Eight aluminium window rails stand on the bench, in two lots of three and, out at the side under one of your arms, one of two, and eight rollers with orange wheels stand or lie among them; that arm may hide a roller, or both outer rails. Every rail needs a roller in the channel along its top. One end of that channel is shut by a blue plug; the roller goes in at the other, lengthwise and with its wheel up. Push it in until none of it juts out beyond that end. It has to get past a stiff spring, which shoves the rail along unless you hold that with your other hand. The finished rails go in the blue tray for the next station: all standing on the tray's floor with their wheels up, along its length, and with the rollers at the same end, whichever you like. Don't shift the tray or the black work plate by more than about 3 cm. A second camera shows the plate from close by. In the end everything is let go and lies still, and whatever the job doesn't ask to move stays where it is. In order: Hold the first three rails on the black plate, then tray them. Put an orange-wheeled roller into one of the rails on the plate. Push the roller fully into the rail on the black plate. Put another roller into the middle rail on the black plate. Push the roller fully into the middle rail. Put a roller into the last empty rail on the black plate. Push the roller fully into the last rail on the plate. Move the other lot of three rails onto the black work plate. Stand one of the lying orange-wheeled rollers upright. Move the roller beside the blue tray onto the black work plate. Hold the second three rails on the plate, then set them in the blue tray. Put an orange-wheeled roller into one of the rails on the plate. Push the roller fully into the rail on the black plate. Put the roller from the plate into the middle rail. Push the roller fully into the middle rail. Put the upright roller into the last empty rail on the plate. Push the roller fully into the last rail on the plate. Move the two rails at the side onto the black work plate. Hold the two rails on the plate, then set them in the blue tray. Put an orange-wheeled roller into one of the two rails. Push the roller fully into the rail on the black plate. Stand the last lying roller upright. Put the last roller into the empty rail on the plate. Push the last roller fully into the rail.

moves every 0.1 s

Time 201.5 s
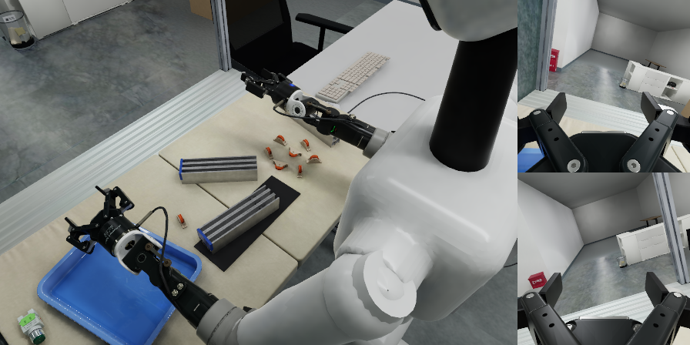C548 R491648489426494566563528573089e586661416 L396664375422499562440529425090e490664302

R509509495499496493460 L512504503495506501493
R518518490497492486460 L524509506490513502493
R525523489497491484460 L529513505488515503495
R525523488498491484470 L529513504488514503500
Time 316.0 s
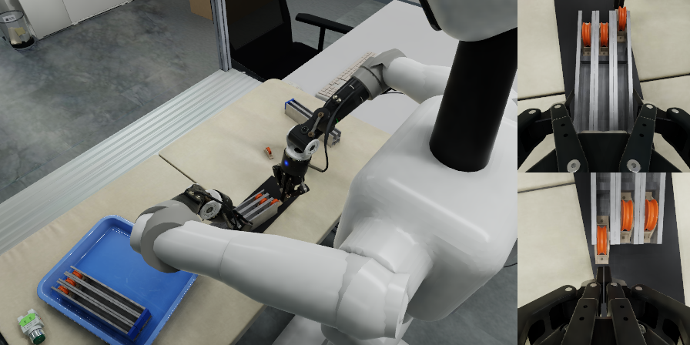C548 R513710412487598487435501576004e576623444 L485708393541584535435500576064e464621326

hold
hold
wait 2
R495500496
R491499492
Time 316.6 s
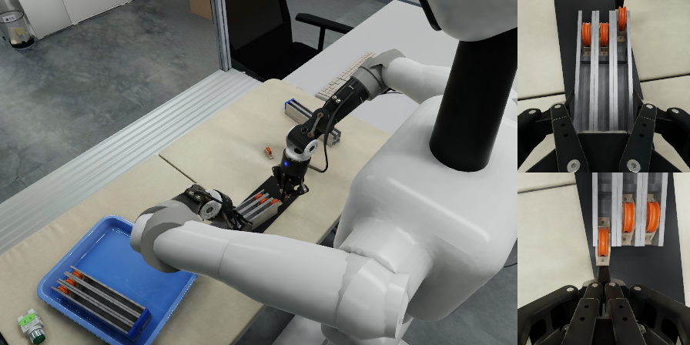C548 R513710411488598487434501575001e575623444 L485708393541584535435500576064e464621326

R489499490
R490499493
R493499495
R494498496
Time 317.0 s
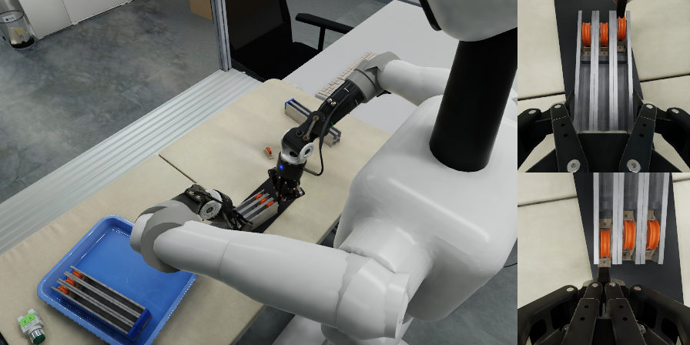C548 R510710409488599488434501575001e572624442 L485708393541584535435500576064e464621326

R493498494
R491497493
R491497492
R493497494
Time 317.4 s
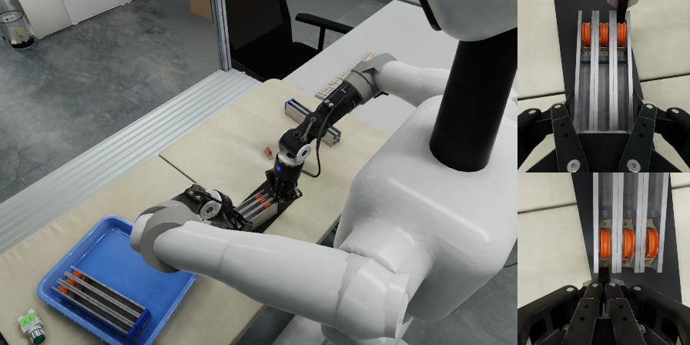C548 R508710408489599488434501575001e571624442 L485708393540584535435500576064e464621326

R494497495
R494497495
R495497495
R495497495
R495497495
R495497495
R495497495
R495497495
R495497495
R495497495
R495497495
R495497495
R495497495
R502498501
R508500508
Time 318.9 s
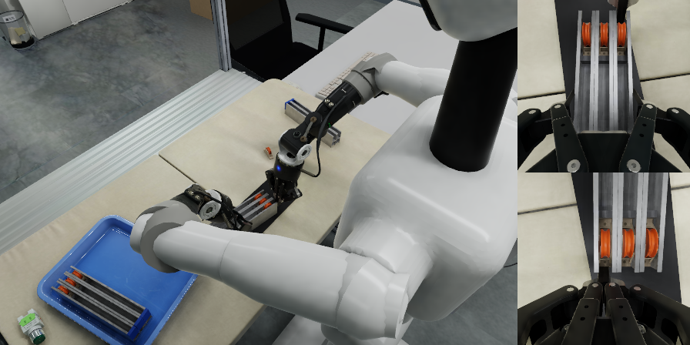C548 R509710408488598487434501575001e572624442 L485708393540584535435500576064e464621326

R513498519500506501540
R516497528500512500540
R515496531500515501540 L499488499500496500490
R513496533500516502529 L499477500500493500490
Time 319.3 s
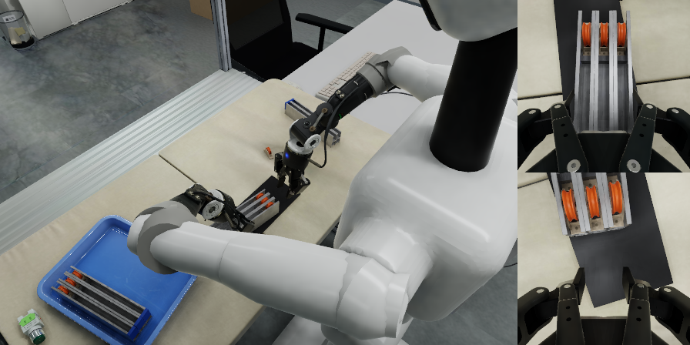C548 R513709418485598490445500584045e579622446 L486707392540585535434501575064e463620325

R509498522499511501517 L495478502501495501490
R509498523500512501507 L490480500501490501490
R509497530500515501500 L488478498500484500490
R509498523500511500500 L488482498500489500490
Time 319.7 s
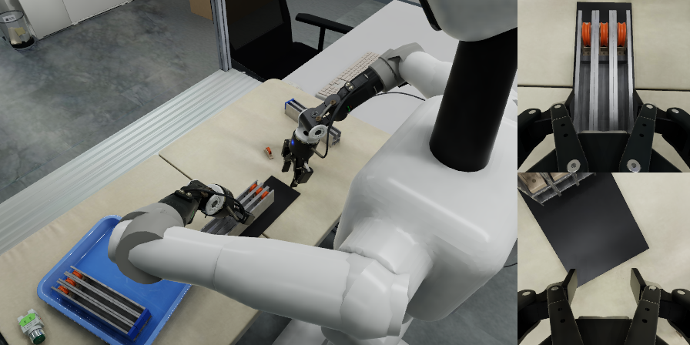C548 R518707431481598493463499593062e588621448 L484698392534584542422501562064e459615318

R508498524500512501500 L483488497501489501490
R510498529500515502500 L477490494501484501490
R509499525500512501500 L481492494500488501490
R509499524500512501500 L480495495500488501490
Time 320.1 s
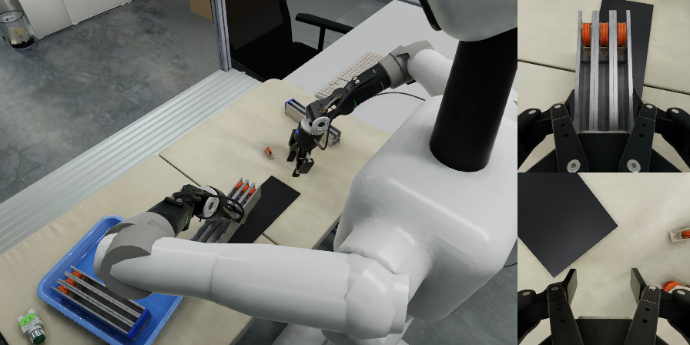C548 R521706442478598497480499598062e593620449 L478695390525585547412500547064e457613312

R510497530500515501500 L476497494500484500490
R509498524500511500500 L480499494500488500490
R508498524500512501500e513503499 L482500493500488500490
R510498530500516502500e515503499 L477499492500484500490
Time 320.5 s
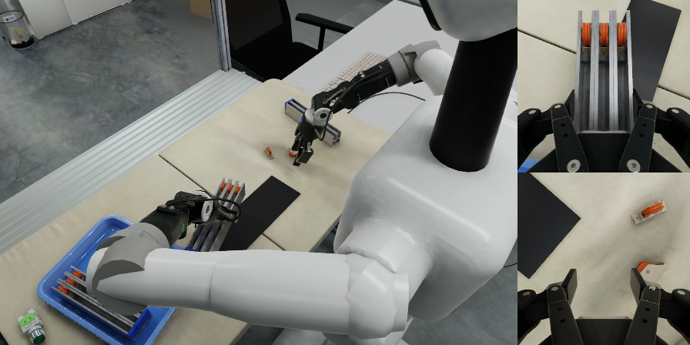C548 R524705453476597501499499600062e598619449 L470694388515584551404500528064e456613307

R511500523500512501500 L481499493500488500490
R510498523500511501500 L482499493500488500490
R510497530500515501500 L477499492500484500490
R509498524501512500500 L481500493500488501490
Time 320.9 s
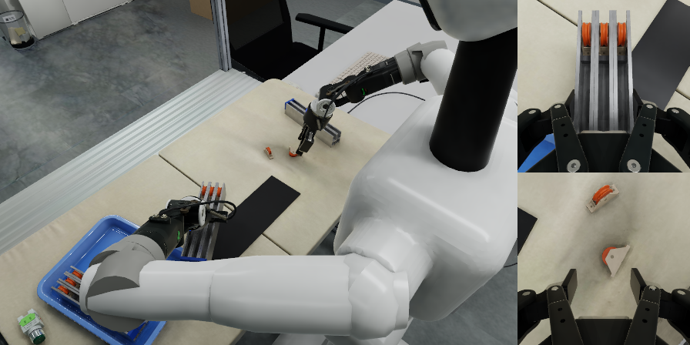C548 R528704463475597506516499599062e602619449 L463694385505584553401500510064e455613303

R508498523500511501500 L482500493500489500490
R510498529500515502500 L478499492500485500490
R509498524500512501500 L480499493500488501490
R509499523500511501500 L483499494500488500490
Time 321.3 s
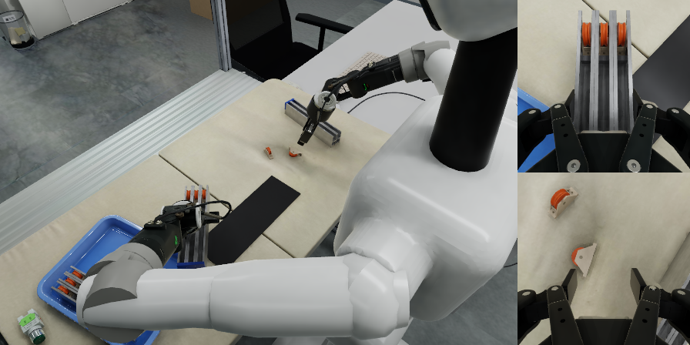C548 R532703475475596511534499594062e604619449 L456694382494585553400500490064e455614299

R511498530500515501500 L477499493500484500490
R510498523500512501500 L481499494500488500490
R508498523500511501500 L482499493501488500490e501507492
R511498530500515501500 L476499492501484501490e501508491
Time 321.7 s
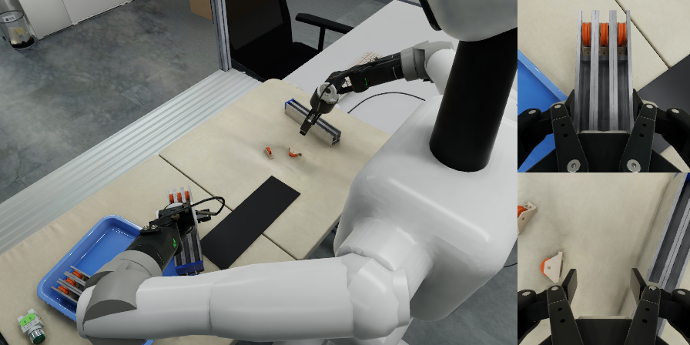C548 R536702486476596515552499586062e604619449 L448694380484584551405500470064e455615297

R508498522500512501500 L482501492499488500490
R507499521500511501500 L482500493499489500490
R509498529500515501500 L476499492500484500490
R507498522500511501500 L481499494501488501490
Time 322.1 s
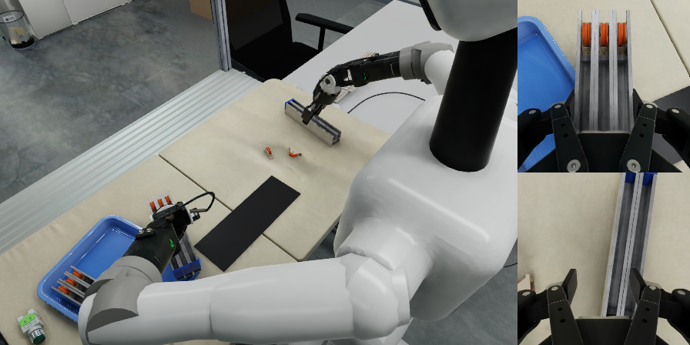C548 R540701497478595520566500575062e603619449 L441694377475585547412500453064e455617296

R505499518500510501500 L481499493500488501490
R506500523500513502500 L474499491500483500490
R504500515500508501500 L470499491501480501490
R500501503 L473499491500481501490
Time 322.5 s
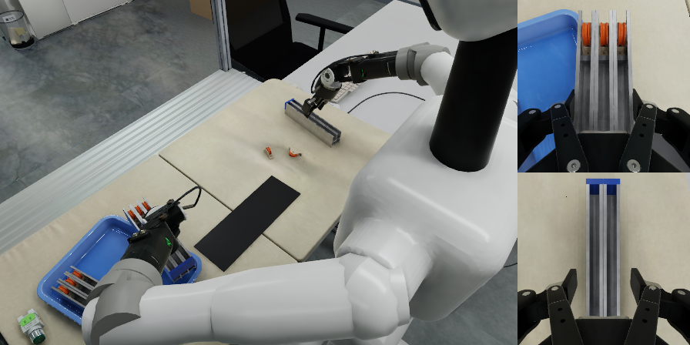C548 R543700504479595523575500566062e601620449 L432694374464584540425500434064e456619295

R499501499 L485500495500489500490
L486499496501491500490
L483499495500489500490
L481499494500489501490
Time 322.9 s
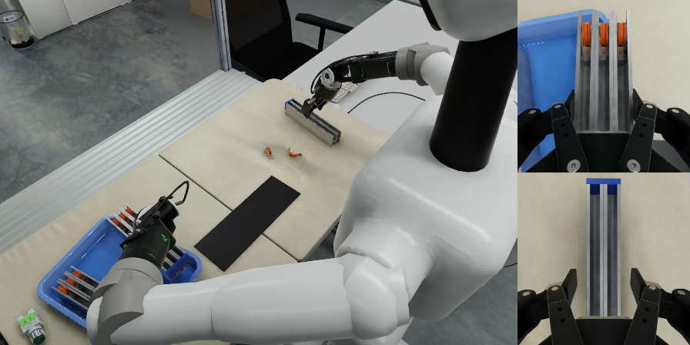C548 R543701504479595523575500566062e600620449 L424695371458585532439500421064e456620297

L489499498500493501490
L491500498500494500490
L491500498500494500490
L491501497500494501490
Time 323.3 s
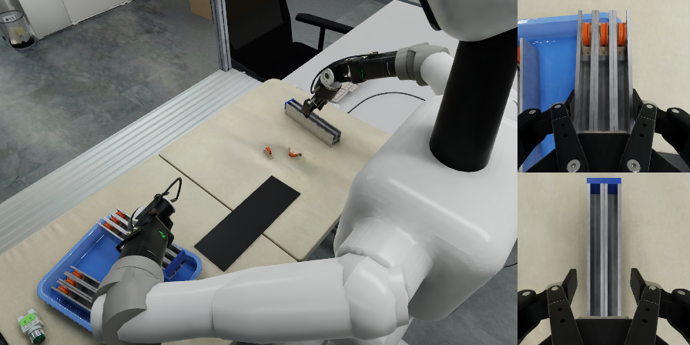C548 R543701504479595523575500566062e600620449 L421695370455585528447499415064e457622298

L492501498500494501490
L492501498500494500490
L492500498501495500490
L493500498501496501490
